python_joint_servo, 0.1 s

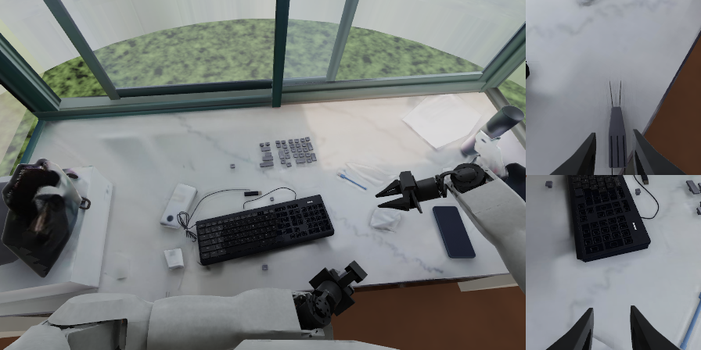R joints -3 -46 16 86 -8 5 77, 473 -286 131, -1 79 -61, 100 1 0, 28. L joints 22 28 -90 -106 47 25 -38, 269 -163 53, 46 -56 -69, -78 -63 -1, 29. Torso joints -206. Base. Head 0 61. Camera 162 58 826, 49 0 -87, 1 -100 0
right.servo_j([-0.047, -0.803, 0.280, 1.496, -0.146, 0.092, 1.340])
right.gripper.move(0.028)
left.servo_j([0.380, 0.495, -1.577, -1.857, 0.822, 0.438, -0.664])
left.gripper.move(0.029)
torso.move(-0.206)
base.move(0.000, 0.000, 0.000)
head.move(0.000, 1.056)

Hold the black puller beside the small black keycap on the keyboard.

left.servo_j([0.379, 0.498, -1.584, -1.864, 0.827, 0.438, -0.673])
